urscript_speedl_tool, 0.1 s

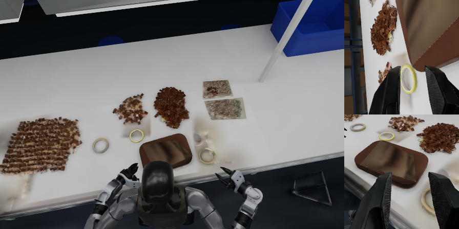R 204 949 227, -69 28 67, 70 0 72, 33. L -200 1087 288, 53 43 73, -8 88 -46, 21. Camera 1217, -1 87 49, 100 1 0

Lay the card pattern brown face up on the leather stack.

speedl(in_tool([0.000, 0.000, 0.000, 0.00, 0.00, 0.00]), a=5) # right
rq_move(150) # right
speedl(in_tool([0.001, 0.004, 0.012, -0.01, 0.02, 0.04]), a=5) # left
rq_move(185) # left
